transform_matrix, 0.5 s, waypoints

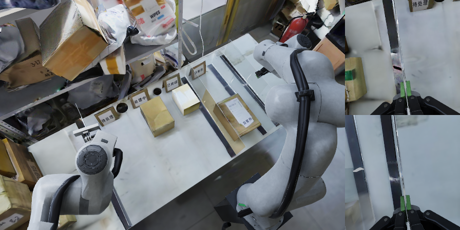R 466 -719 112, 24 1 -97, -7 -100 -3, 3. L 459 170 273, 32 10 -94, -6 -99 -12, 4. Camera 151 44 1106, 34 -23 -91, -55 -84 0
right matrix: 0.969 -0.068 0.238 0.466 -0.073 -0.997 0.014 -0.719 0.236 -0.030 -0.971 0.112; gripper: 0.003
left matrix: 0.947 -0.057 0.315 0.459 -0.092 -0.991 0.099 0.170 0.307 -0.123 -0.944 0.273; gripper: 0.004

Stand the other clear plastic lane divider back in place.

right matrix: 0.969 -0.071 0.236 0.466 -0.078 -0.997 0.020 -0.719 0.234 -0.038 -0.972 0.147; gripper: 0.000
left matrix: 0.947 -0.057 0.315 0.487 -0.094 -0.990 0.106 0.032 0.306 -0.130 -0.943 0.273; gripper: 0.000
